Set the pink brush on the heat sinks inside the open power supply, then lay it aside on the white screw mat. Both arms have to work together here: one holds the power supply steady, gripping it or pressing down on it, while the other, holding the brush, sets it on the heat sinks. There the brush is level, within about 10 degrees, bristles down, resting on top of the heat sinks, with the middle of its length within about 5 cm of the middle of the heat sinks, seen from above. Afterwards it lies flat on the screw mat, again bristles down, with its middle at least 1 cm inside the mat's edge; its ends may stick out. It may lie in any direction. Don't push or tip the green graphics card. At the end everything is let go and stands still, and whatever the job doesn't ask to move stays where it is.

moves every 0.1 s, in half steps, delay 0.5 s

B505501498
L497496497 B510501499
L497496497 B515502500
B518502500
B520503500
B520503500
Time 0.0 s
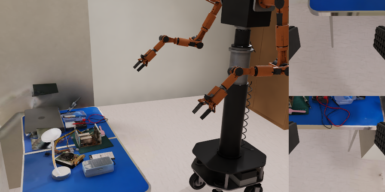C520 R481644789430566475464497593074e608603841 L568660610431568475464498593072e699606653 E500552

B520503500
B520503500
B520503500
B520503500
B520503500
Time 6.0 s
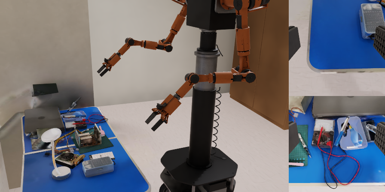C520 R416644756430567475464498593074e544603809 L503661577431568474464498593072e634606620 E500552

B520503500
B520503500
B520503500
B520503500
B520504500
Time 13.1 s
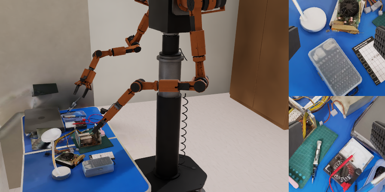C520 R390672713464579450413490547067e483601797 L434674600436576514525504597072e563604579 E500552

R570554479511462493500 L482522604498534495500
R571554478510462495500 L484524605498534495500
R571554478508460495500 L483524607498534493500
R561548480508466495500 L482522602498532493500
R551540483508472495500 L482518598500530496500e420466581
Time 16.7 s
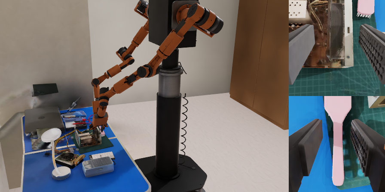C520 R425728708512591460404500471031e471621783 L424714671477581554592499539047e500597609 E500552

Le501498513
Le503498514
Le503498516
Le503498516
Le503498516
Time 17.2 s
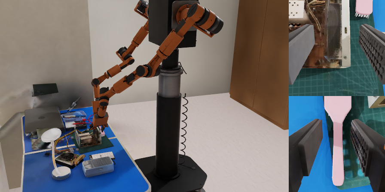C520 R425728708512591460404500471031e471621783 L425714672477581554592499539047e499596608 E500552

R499502504500500500495 L504500501500500500495
R496502509500500500495 L507502503500500500495
R498500506500500500470 L508504501499502502460
R499500502500500500474 L502502501500502500460
R500500500500500500486 L501502498500500500469
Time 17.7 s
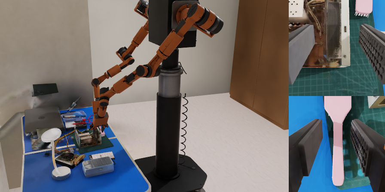C520 R425728708512591460404500471031e471621783 L425714671477581554592500539047e499596608 E500552

R500500500500500500490 L500500500500498500475e508508497
R500502500500500500490 L503502499500500500475
R500502500500500500490 L501502498500500500475
hold
hold
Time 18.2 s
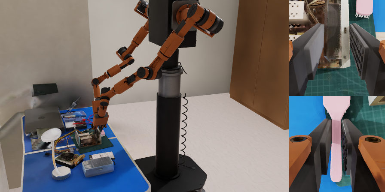C520 R424728709512591460404500471011e471621784 L425714672477581554592500539026e501598606 E500552

hold
hold
R500480500
R500460500
R497432501500502500490
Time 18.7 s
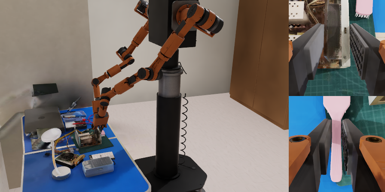C520 R424728709512591460404500471011e471621784 L425714672477581554592500540026e501599605 E500552

R499410502500506500490
R497402501500510500490
R497404501500512500490
R484428485500512500490
R470452472502510501490
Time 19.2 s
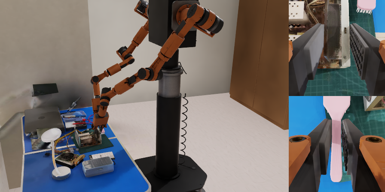C520 R424722708512590459404500471011e471620787 L425714672476581554592500540026e501599605 E500552

R450474445499512502490
R436490427499514502490
R436498416500516500490
R436498409500516500490
R462498415500512500490
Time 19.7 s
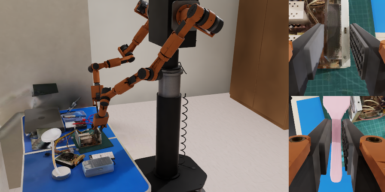C520 R422700707509591459402501481011e471619793 L425714672476581554592500540026e501599605 E500552

R487500422499510502490
R500526444
R504550461
R503560480
R501562492
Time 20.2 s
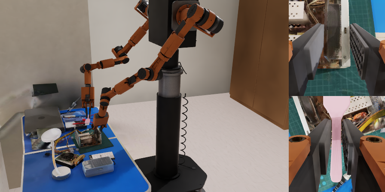C520 R406697687502591458400500495011e462617775 L425714672476581554592500540026e501599605 E500552

R501550498
R501536498
R501524498
R501518498
R501512498
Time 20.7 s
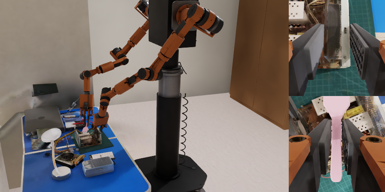C520 R406708677501591458400500498011e461617763 L425714672476581554592500540026e501599605 E500552

R501510498
R500506500
hold
hold
hold
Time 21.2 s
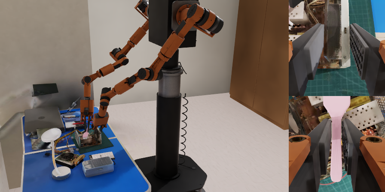C520 R406715677500591458400500499011e461616760 L425714672476581554592500540026e501599605 E500552

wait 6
L500500500500500500523
L499500502500500500523
L500500500500500500522
L501502498500500500507
hold
hold
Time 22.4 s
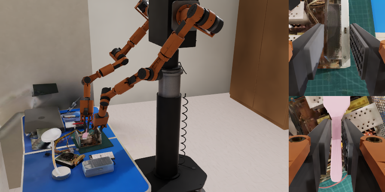C520 R406716676500590457400500499011e461616759 L425714672476581554592500540026e501599605 E500552

hold
R500480500 L502480494
R500458500 L505458487
R503440497 L519450462
R509432493 L521442446496500500500e556538414
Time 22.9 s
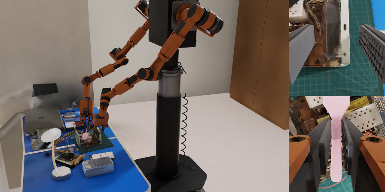C520 R406716676500590457400500499011e461616760 L425714671477581554592500539047e502599603 E500552

R530450471500496500490 L527454418494494500500e575544421
R546472451 L531468401496488499500
R566488433500494500490 L535476389495488496500
R576498422500494500490 L535470391494488498500e573524438
R580500417500494500490 L535470391494488498500e578526452
